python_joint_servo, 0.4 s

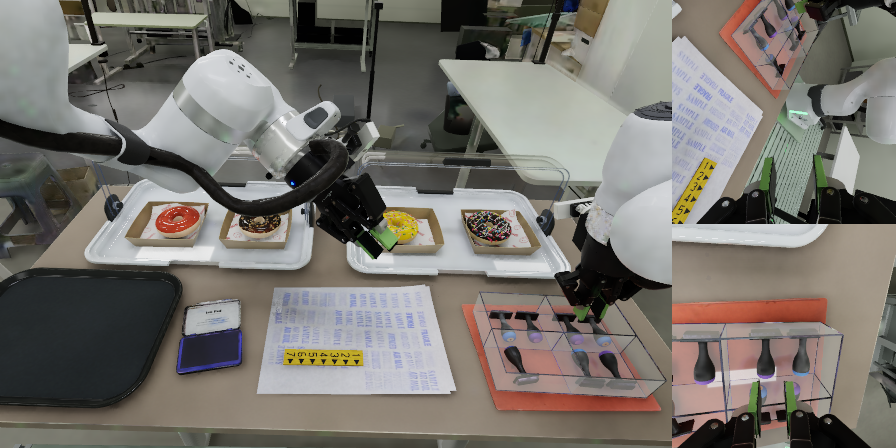R joints 25 -34 -22 -161 -26 125 23, 336 -423 81, -1 -17 -99, 2 -99 17, 23. L joints -23 3 -12 -120 -62 110 36, 343 -69 207, -45 -71 -54, -38 -40 83, 37. Camera -65 3 573, 78 -1 -63, 1 -100 3
right.servo_j([0.432, -0.588, -0.391, -2.803, -0.461, 2.183, 0.402])
right.gripper.move(0.023)
left.servo_j([-0.403, 0.044, -0.204, -2.095, -1.078, 1.917, 0.621])
left.gripper.move(0.037)

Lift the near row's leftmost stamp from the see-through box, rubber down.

right.servo_j([0.500, -0.682, -0.393, -2.856, -0.359, 2.154, 0.349])
left.gripper.move(0.038)
